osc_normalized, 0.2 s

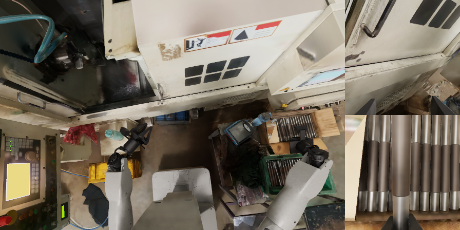R 334 -633 160, 45 -9 -89, 4 -99 12, 11. L 456 103 300, 71 -70 -11, -56 -65 50, 43. Base. Head -10 52. Camera 306 -71 1150, 23 6 -97, -9 -99 -8

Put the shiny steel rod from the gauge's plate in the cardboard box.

[0.042, -0.216, 0.029, -0.004, 0.017, -0.057, 1.00, 0.000, 0.000, 0.000, 0.000, 0.000, 0.000, 0.03, 0.000, 0.000, 0.000, 0.000, 0.000]
